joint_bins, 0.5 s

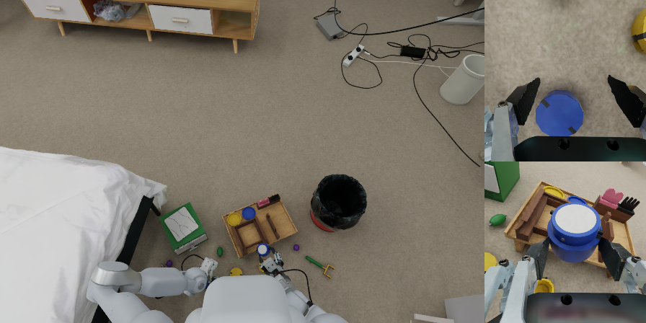R joints -83 52 -6 109 4 -10 19, 348 -99 190, 81 32 -49, 50 -82 28, 60. L joints 10 -46 86 -95 -87 16 -34, 279 163 23, 22 -14 -97, -52 -85 0, 84. Camera 46 -5 1562, 50 0 -87, -3 -100 -1

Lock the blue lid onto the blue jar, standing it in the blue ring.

128 128 128 128 128 128 128 47 125 148 137 113 142 125 134 215
